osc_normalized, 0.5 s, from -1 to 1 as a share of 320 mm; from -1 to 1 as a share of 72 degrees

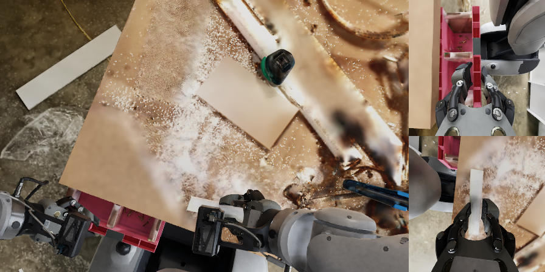R 210 5 46, -9 50 -86, 98 18 0, 23. L 81 250 -40, 0 -71 -71, -100 0 0, 18. Camera 288 98 713, 5 -1 -100, 32 -95 3

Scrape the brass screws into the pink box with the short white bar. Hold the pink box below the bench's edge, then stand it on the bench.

[0.023, -0.063, -0.072, 0.000, 0.000, 0.001, 1.00, -0.087, 0.053, 0.091, -0.002, 0.001, 0.000, 1.00]
